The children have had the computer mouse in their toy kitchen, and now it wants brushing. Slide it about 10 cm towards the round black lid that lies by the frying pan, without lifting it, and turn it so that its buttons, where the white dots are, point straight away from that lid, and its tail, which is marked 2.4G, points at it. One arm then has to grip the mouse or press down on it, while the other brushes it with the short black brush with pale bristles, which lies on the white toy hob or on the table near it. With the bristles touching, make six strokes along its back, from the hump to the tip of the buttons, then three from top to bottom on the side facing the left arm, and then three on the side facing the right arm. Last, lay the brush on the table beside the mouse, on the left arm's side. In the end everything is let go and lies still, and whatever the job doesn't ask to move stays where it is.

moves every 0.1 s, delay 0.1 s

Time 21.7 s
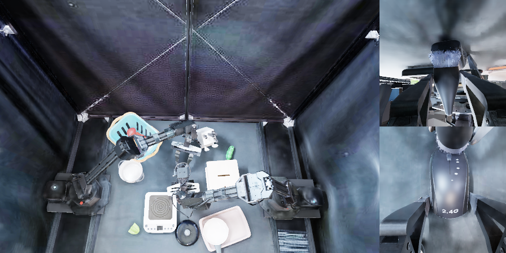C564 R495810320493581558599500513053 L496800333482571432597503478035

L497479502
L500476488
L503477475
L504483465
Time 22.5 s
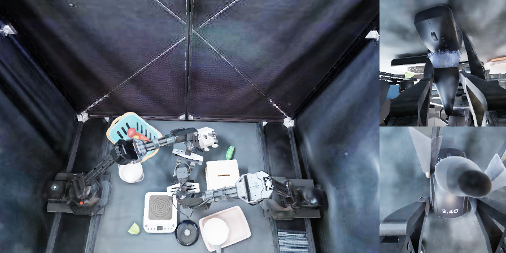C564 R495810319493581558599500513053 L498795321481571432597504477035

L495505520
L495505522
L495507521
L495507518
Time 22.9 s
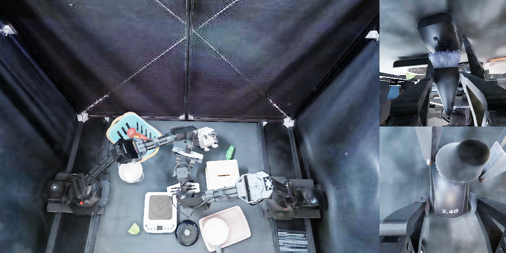C564 R495810319493581558599500513053 L497796324481571432597503477035

L495509516
L496510516
L496511517
L496513516
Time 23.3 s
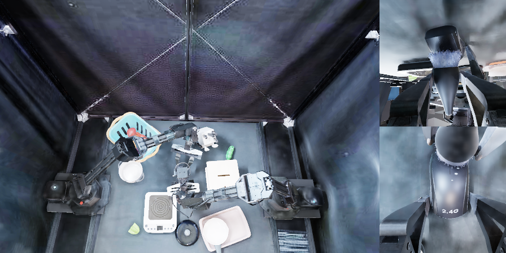C564 R495810319493581558599500513053 L497797329482571432597503477035

L496512516
L496509511
L497506508
L498492504
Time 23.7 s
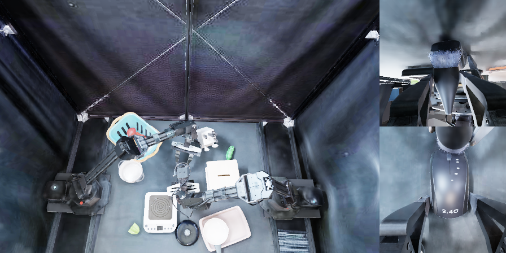C564 R495810319493581558599500513053 L496800333482571432597504478034

L498479502
L499478491
L501480483
L502482479
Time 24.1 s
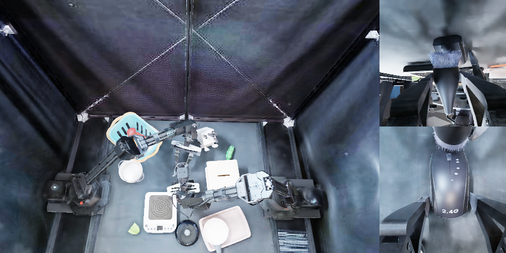C564 R495810319493581558599500513053 L496797332481571432597505478034

L502486483
L501490485
L499492488
L499493489
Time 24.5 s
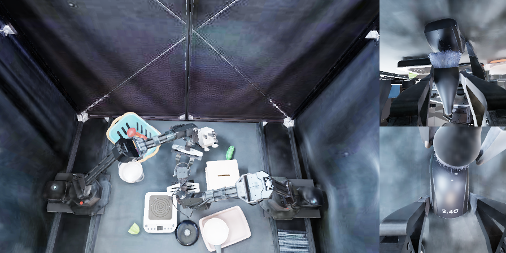C564 R495810319493581558599500513053 L497795326480571432597505477034

L500492490
L500493489
L499493490
L499492490
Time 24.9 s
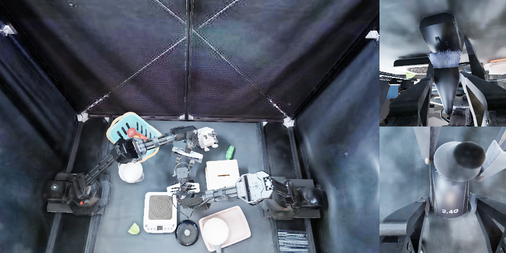C564 R495810319493581558599500513053 L497795323481571432597505477034

L499493492
L499493495
L499494497
L499494498
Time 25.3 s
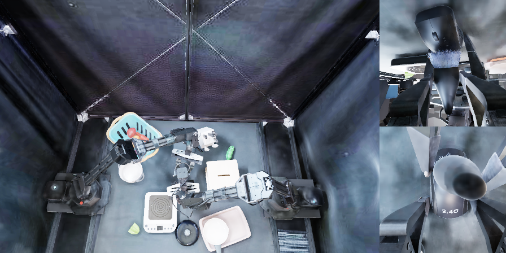C564 R495810319493581558599500513053 L497795321481571432597504477034

L498494499
L498494500
L499494499
L500496500
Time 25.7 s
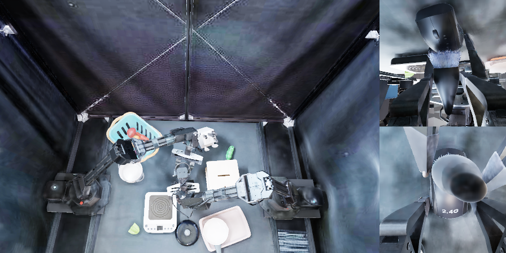C564 R495810319493581558599500513053 L497794321481571432597504477034

L500498500
hold
hold
L500499499497500501490
L500498500495499501490
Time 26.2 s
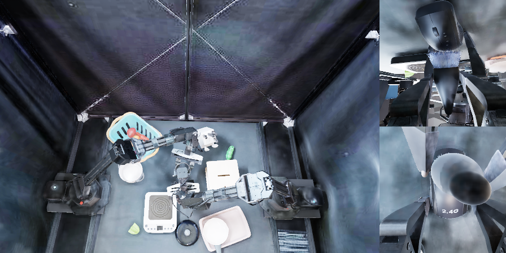C564 R495810319493581558599500513053 L497794320481571432597504477034

L501498501493499501490
L502501501492499501490
L501506503494499501490
L500510505497499501490
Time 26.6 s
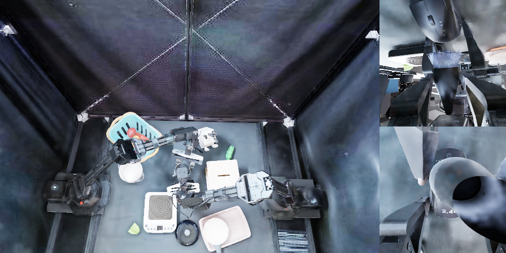C564 R495810319493581558599500513053 L498791319481566427597502477034

L500516507
L499521509
L498520516
L498515523
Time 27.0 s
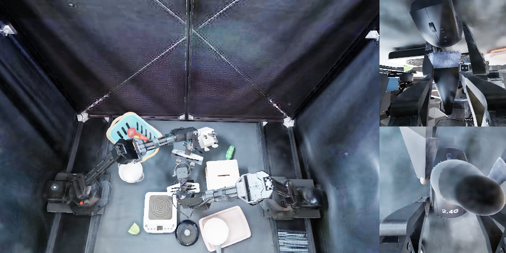C564 R495810319493581558599500513053 L497793319481565427597502477034

L497511523
L497510519
L498512516
L498513515
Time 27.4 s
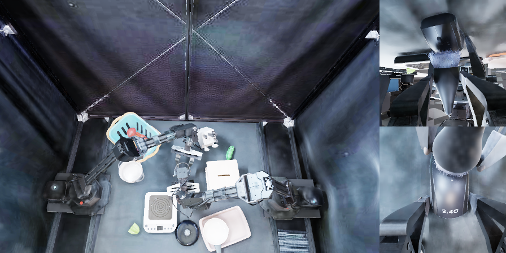C564 R495810319493581558599500513053 L497795325482565427597502478034

L498514516
L497515517
L497516518
L497516518
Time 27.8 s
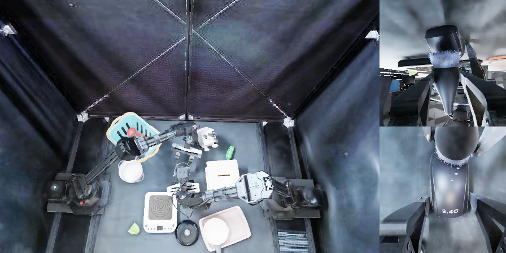C564 R495810319493581558599500513053 L497797329481565427597502477034

L497514514
L497512511
L498497507
L498485504
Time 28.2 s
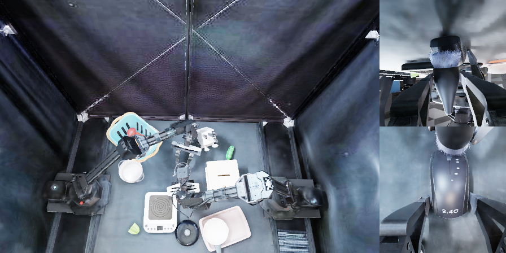C564 R495810319493581558599500513053 L496799332481565427597502477034

L500483491
L503482478
L504490467
L505497460
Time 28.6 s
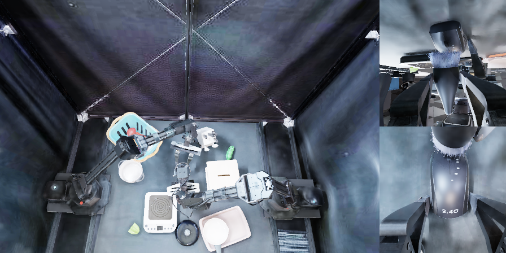C564 R495810319493581558599500513053 L496794329481565426598503478034

L503507475
L500514493
L498511512
L496508522
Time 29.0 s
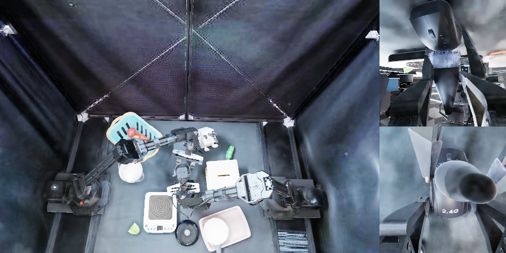C564 R495810319493581558599500513053 L498794320481565427597502477034

L496509523
L497510519
L498511515
L498512514
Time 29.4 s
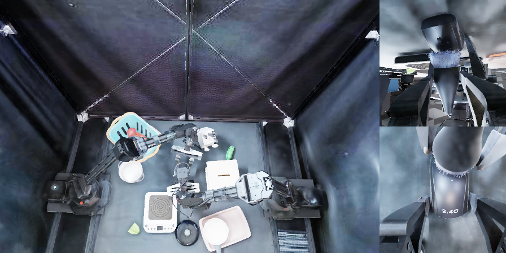C564 R495810319493581558599500513053 L497795325482565427597502478034

L498514515
L498515517
L497516518
L496517518
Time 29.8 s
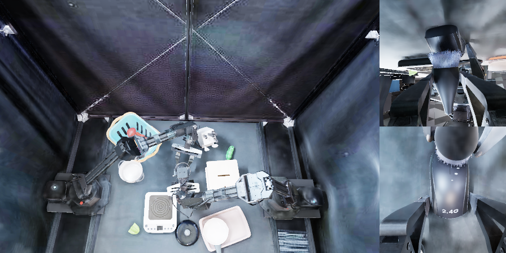C564 R495810319493581558599500513053 L497797329481565427597502477034

L497515514
L498511511
L498497507
L498484505
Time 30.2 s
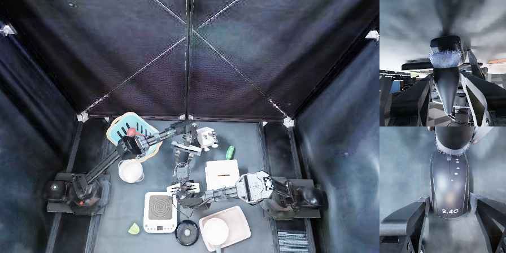C564 R495810319493581558599500513053 L496798332481565427597502477034

L500483491
L503483478
L505490467
L505497460
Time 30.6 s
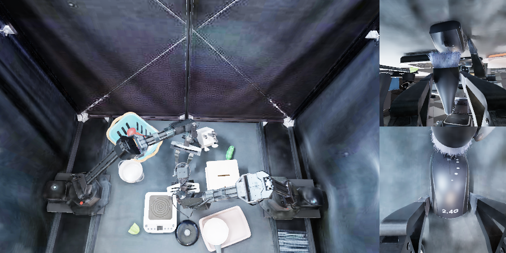C564 R495810319493581558599500513053 L496794329481565426598503478034

L503507475
L500513494
L498511512
L496509521
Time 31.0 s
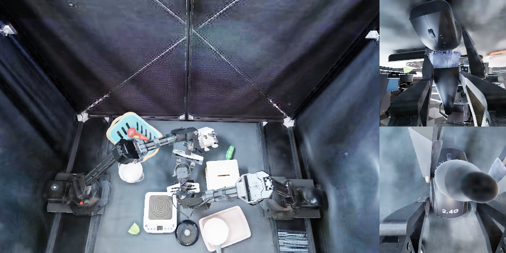C564 R495810319493581558599500513053 L498794320481565427597502477034

L496509522
L497510519
L498511515
L498512514
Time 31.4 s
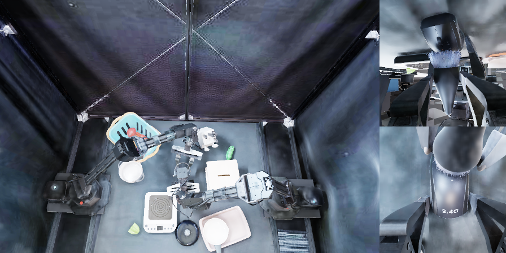C564 R495810319493581558599500513053 L497795325482565427597502478034

L497514516
L498515517
L497516518
L497517518
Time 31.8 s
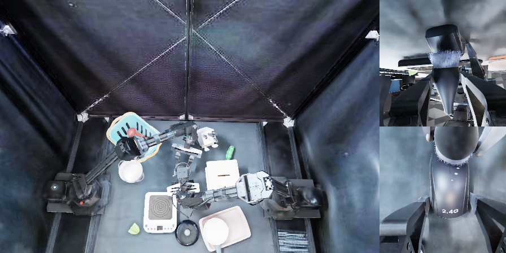C564 R495810319493581558599500513053 L497797329481565427597502477034

L497514514
L498512511
L496500508
L493489507
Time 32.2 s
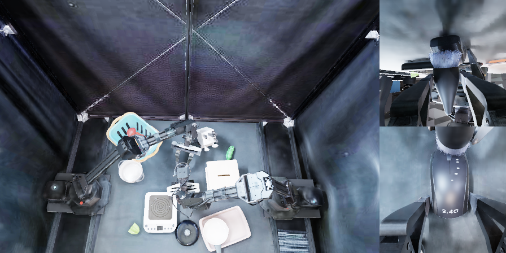C564 R495810319493581558599500513053 L496798332481565427597502477034

L494490507
L496493506
L497497504
L498499504
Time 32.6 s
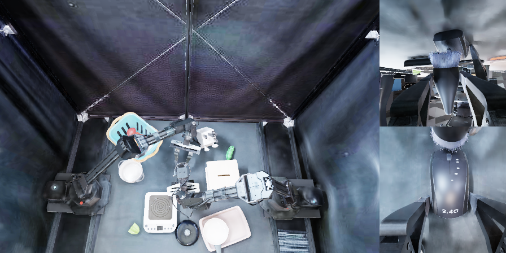C564 R495810319493581558599500513053 L495796333481565426597503477034

L498499504
L498500505
L499499504
L499499502
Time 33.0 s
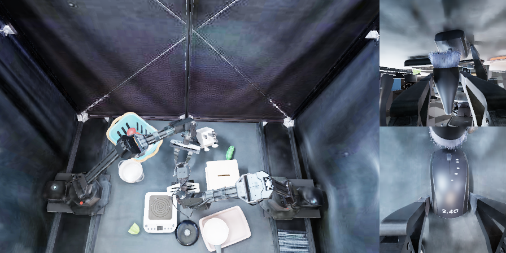C564 R495810319493581558599500513053 L494796333481565426597503477034

hold
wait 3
L492499494500507496490
L484498489500514492490
L480497481500518489490
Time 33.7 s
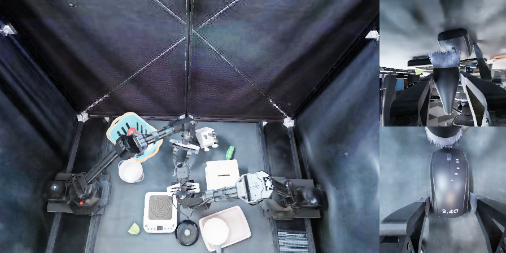C564 R495810319493581558599500513053 L492796333480565427596499473034

L479497476500520488490
L486500475500521489490
L492502478501521489490
L506508486500513493490
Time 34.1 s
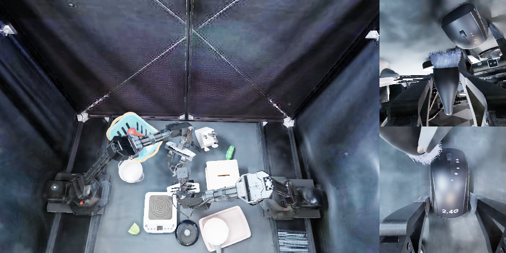C564 R495810319493581558599500513053 L486794326473569432586485451034

L517513493500506498490
L509520498
L496526498
L493527496
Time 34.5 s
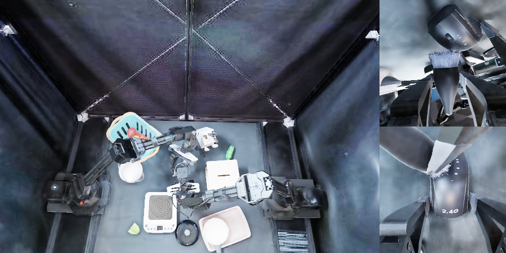C564 R495810319493581558599500513053 L488796324471570435581481444034

L495528498
L499522498
L500521497
L491517497
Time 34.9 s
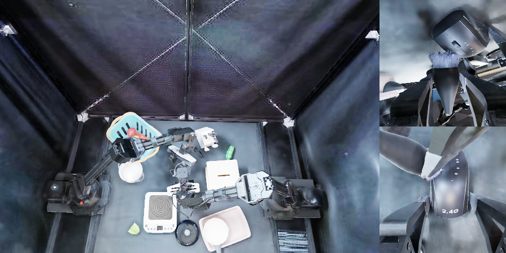C564 R495810319493581558599499513053 L487799324471570434580480444034

L481514495
L491496497
L507472499
L518479501
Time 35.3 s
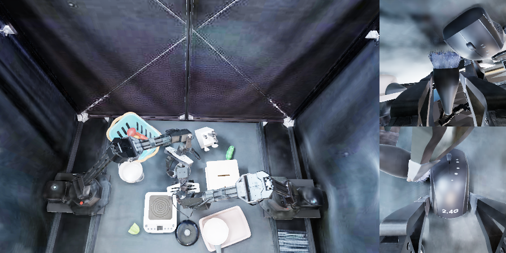C564 R495810319493581558599499513053 L483800323470569435581482444034

L525497501
L513516499
L498526495
L494527495
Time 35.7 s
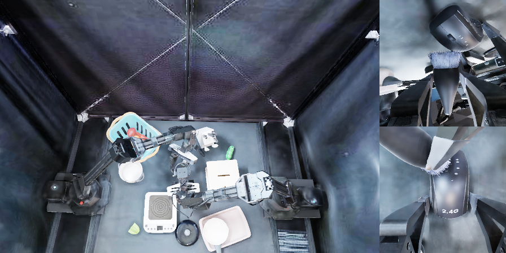C564 R495810319493581558599499513053 L488796325471571435581482444034

L495528496
L499522496
L500519497
L491516494
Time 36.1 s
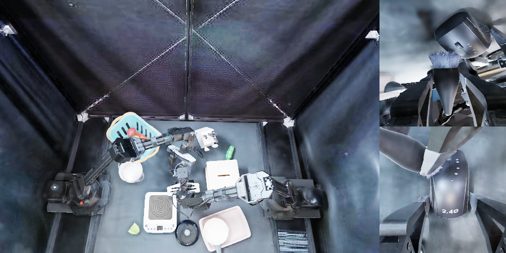C564 R495810319493581558599499513053 L486799324471570434581481444034

L481513494
L493494495
L507470497
L519479499
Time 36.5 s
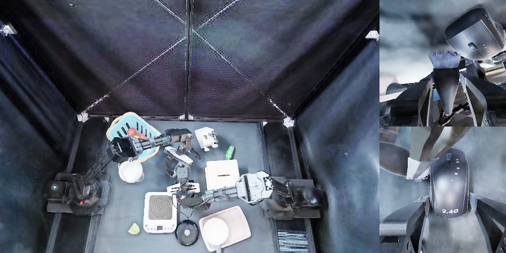C564 R495810319493581558599499513053 L483800323470570435581482444034

L526497500
L512517497
L498526494
L494521495
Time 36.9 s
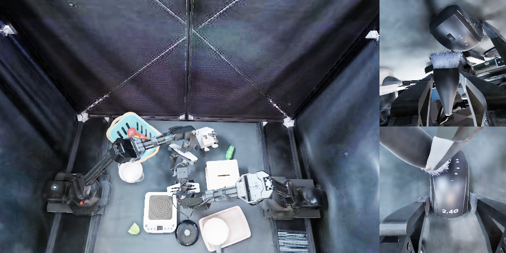C564 R495810320493581558599499513053 L488796324471570435581482444034

L496521496
L499521497
L500519497
L500519496
